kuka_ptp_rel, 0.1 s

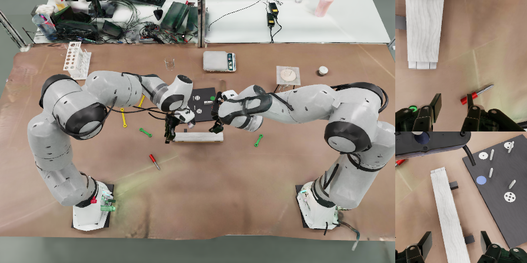R joints 59 12 -3 -135 65 165 -78, 329 -42 124, 5 50 -87, 96 -25 -9, 72. L joints -51 19 1 -123 -4 115 34, 270 183 91, -36 29 -89, -93 -20 31, 40. Camera -300 28 1286, 45 0 -89, 0 -100 0

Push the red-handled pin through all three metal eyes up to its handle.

R: PTP_REL {A1 -0.55, A2 1.36, A3 1.31, A4 1.54, A5 3.17, A6 -0.07, A7 -4.79}
R: GRIP(71.6)
L: PTP_REL {A1 0.06, A2 -0.92, A3 -0.25, A4 -1.39, A5 0.36, A6 1.16, A7 1.78}
L: GRIP(40.0)
